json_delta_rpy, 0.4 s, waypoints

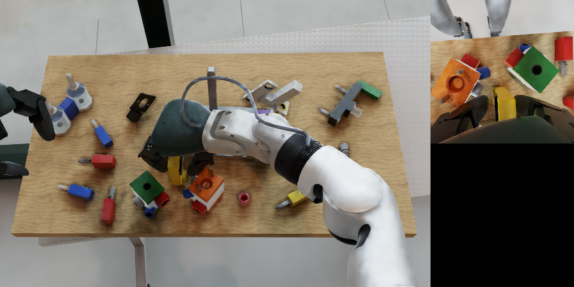R 308 86 130, -26 13 -96, 11 99 11, 28, tips -26 60 124, -24 94 121, -53 37 50. L 280 257 246, -33 -60 -73, 93 -36 -13, 49, tips 22 52 121, 23 109 118, 49 35 46. Camera 1 3 803, 46 3 -89, 1 -100 -3

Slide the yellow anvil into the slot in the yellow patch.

{"right": {"position": {"x": 24.2, "y": -33.2, "z": 121.1}, "rotation": {"roll": 3.4, "pitch": 9.3, "yaw": -14.0}, "grip": 0.39, "thumb": {"thumb_x": -0.2, "thumb_y": -1.2, "thumb_z": 0.2}, "index": {"index_x": -0.1, "index_y": 0.4, "index_z": 0.1}}, "left": {"position": {"x": 25.1, "y": -105.7, "z": -43.5}, "rotation": {"roll": -3.2, "pitch": -4.8, "yaw": 14.9}, "grip": 0.46, "thumb": {"thumb_x": -0.3, "thumb_y": 0.9, "thumb_z": -0.1}, "index": {"index_x": 0.1, "index_y": 0.3, "index_z": 0.0}}}
